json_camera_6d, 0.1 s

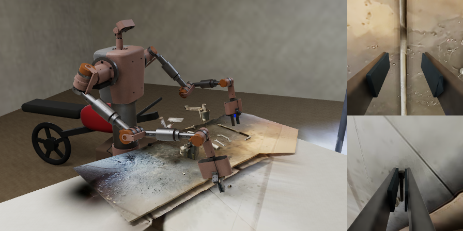R 228 347 1497, 32 92 22, -89 21 40, 8. L 426 53 2183, 16 98 15, -76 22 -61, 42. Camera 865, 0 -94 -34
{"right": {"position": [0.228, 0.347, 1.497], "rotation": [-0.324, 0.328, -0.887, -0.890, 0.213, 0.404], "gripper": 0.008}, "left": {"position": [0.426, 0.053, 2.183], "rotation": [0.624, 0.017, -0.782, -0.765, 0.221, -0.605], "gripper": 0.042}}

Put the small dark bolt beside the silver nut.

{"right": {"position": [0.228, 0.353, 1.498], "rotation": [-0.331, 0.324, -0.886, -0.885, 0.219, 0.411], "gripper": 0.000}, "left": {"position": [0.426, 0.053, 2.183], "rotation": [0.623, 0.016, -0.782, -0.765, 0.222, -0.605], "gripper": 0.042}}
